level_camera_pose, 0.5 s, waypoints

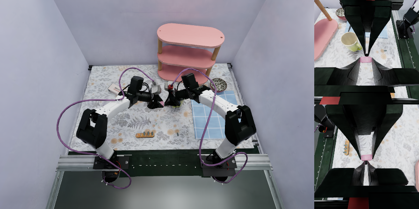R 40 791 479, -89 46 -1, 0 3 100, 7. L 16 791 482, 94 35 3, 5 -2 -100, 36. Camera 949, -1 86 51, 100 1 0
R510698370411546499500503600007 L504698370594535503505498400036

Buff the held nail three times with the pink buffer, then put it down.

R510697369411545499500503600002 L504698365594532491491499400026
